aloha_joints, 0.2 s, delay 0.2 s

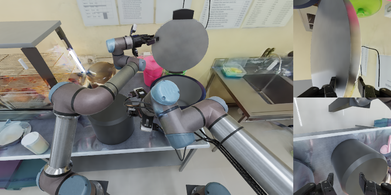R joints 120 -114 113 -116 -81 34, 284 54 389, 33 36 -88, -4 93 36, 54. L joints 70 -50 54 -183 -132 -1, 797 -32 570, 47 -88 -1, 88 47 -5, 46. Camera -85 -9 916, 69 3 -72, 4 -100 0
[1.216, -0.867, 0.943, -3.192, -2.298, -0.022, 0.53, 2.095, -1.995, 1.971, -2.027, -1.416, 0.590, 0.62]

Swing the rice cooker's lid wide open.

[1.214, -0.840, 0.880, -3.116, -2.257, -0.076, 0.53, 2.147, -1.991, 2.036, -2.123, -1.406, 0.650, 0.62]
